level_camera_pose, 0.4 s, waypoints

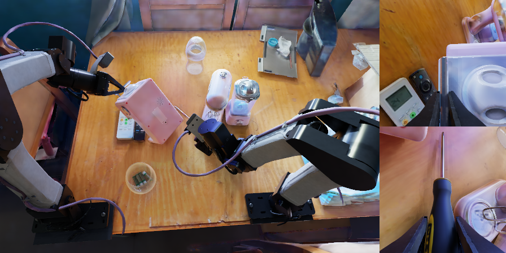R 67 678 343, -30 64 71, 60 -45 66, 27. L -204 578 434, 77 61 21, 63 -64 -45, 7. Camera 716, 3 89 46, 100 -4 0
R517670336470564571560455566027 L449645358577561521563436455007

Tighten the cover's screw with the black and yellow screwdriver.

R515653333482552583526421555000 L454646358580559510555434449000
